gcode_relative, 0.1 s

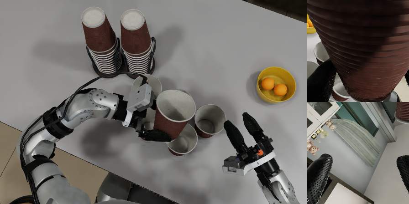R 324 -116 268, 63 77 8, -63 45 63, 77. L 268 29 238, 19 -95 -27, -90 -27 33, 71. Camera 67 -16 961, 31 13 -94, 38 -92 0

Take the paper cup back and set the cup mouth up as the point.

T1 G91 G1 X4.9 Y-8.7 Z0.9 A6.3 B4.7 C-0.3 S77.9
T2 G91 G1 X-19.7 Y5.7 Z-9.6 A0.3 B-3.0 C0.6 S68.4
